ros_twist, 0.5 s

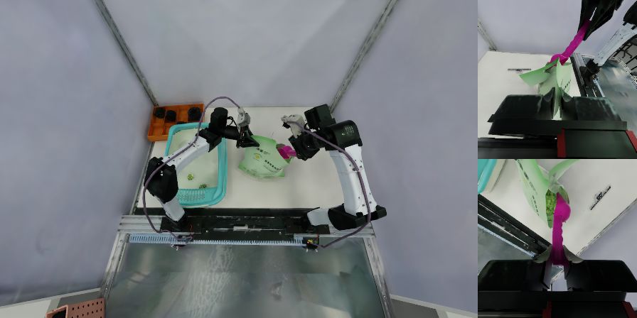R 220 -225 330, 41 24 -88, 66 -74 10, 20. L 305 -60 280, -12 -98 -13, -98 10 15, 10. Camera -162 -7 970, 49 3 -87, 2 -100 -3

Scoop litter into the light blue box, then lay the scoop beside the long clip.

right_twist: {linear: {x: 0.047, y: 0.008, z: -0.067}, angular: {x: 0.43, y: 0.58, z: -0.55}}
right_gripper: {position: 0.000}
left_twist: {linear: {x: 0.001, y: 0.000, z: 0.000}, angular: {x: 0.00, y: 0.00, z: 0.00}}
left_gripper: {position: 0.000}
